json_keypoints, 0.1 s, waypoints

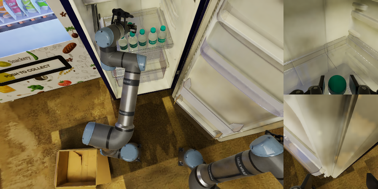R 142 -443 726, 49 -1 -87, -1 -100 0, 87. L 693 239 678, 75 -22 -62, -28 -96 0, 43. Camera 31 78 1490, 30 7 -95, 9 -100 -5
{"right": {"points": [83.5, -441.9, 830.6, 143.2, -389.2, 726.0, 141.6, -496.7, 726.1]}, "left": {"points": [602.5, 264.8, 752.5, 684.0, 208.6, 677.7, 701.5, 269.4, 677.7]}}

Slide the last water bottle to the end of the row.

{"right": {"points": [83.5, -441.9, 830.6, 143.2, -389.1, 726.0, 141.6, -496.7, 726.2]}, "left": {"points": [600.1, 224.9, 752.2, 697.4, 207.2, 677.2, 689.3, 269.9, 678.6]}}
